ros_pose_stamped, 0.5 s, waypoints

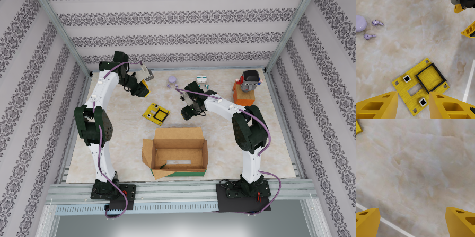R 389 -65 67, 31 20 -93, 54 -84 0, 63. L 446 154 196, 18 -60 -78, -92 -37 7, 29. Camera -151 2 956, 49 0 -87, -2 -100 -1
right_pose: {position: {x: 0.3891, y: -0.0648, z: 0.0667}, orientation: {x: -0.942, y: -0.278, z: -0.181, w: 0.055}}
right_gripper: {position: 0.0626}
left_pose: {position: {x: 0.4461, y: 0.1541, z: 0.1961}, orientation: {x: 0.788, y: -0.517, z: 0.256, w: 0.214}}
left_gripper: {position: 0.0290}

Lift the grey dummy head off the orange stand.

right_pose: {position: {x: 0.4096, y: -0.2037, z: 0.1561}, orientation: {x: -0.939, y: -0.134, z: -0.311, w: 0.051}}
right_gripper: {position: 0.0494}
left_pose: {position: {x: 0.4382, y: 0.1290, z: 0.1849}, orientation: {x: 0.769, y: -0.573, z: 0.177, w: 0.223}}
left_gripper: {position: 0.0301}
